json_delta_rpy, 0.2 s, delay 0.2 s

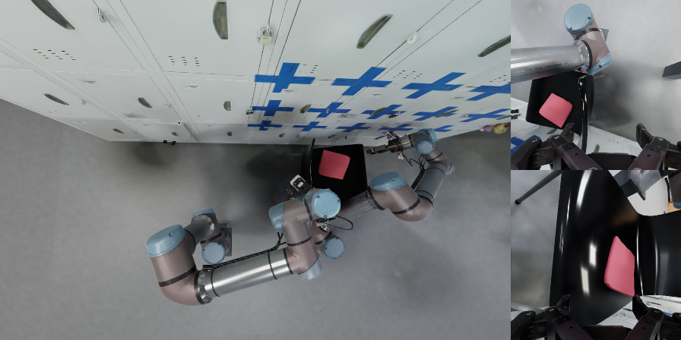R 513 -603 80, -17 69 -70, -5 71 71, 88. L 273 -96 444, 5 -17 -98, -24 96 -18, 88. Camera 301 202 1327, 9 -9 -99, -1 -100 9

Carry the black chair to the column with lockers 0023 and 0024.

{"right": {"position": {"x": 0.8, "y": -2.7, "z": -3.4}, "rotation": {"roll": 0.3, "pitch": 0.1, "yaw": 0.1}}, "left": {"position": {"x": -1.8, "y": -4.5, "z": 0.4}, "rotation": {"roll": -0.2, "pitch": 0.2, "yaw": 0.3}}}
